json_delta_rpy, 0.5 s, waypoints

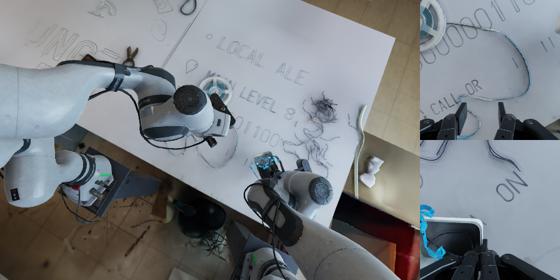R 323 -288 79, 9 10 -99, -70 -70 -14, 4. L 339 33 204, 9 -5 -100, -51 -86 0, 46. Camera 169 -73 943, 21 11 -97, 46 -89 0

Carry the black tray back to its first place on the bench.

{"right": {"position": {"x": 53.6, "y": -185.3, "z": 0.8}, "rotation": {"roll": -0.5, "pitch": -0.1, "yaw": -23.6}, "grip": 0.00}, "left": {"position": {"x": -0.1, "y": 0.0, "z": 0.0}, "grip": 0.50}}
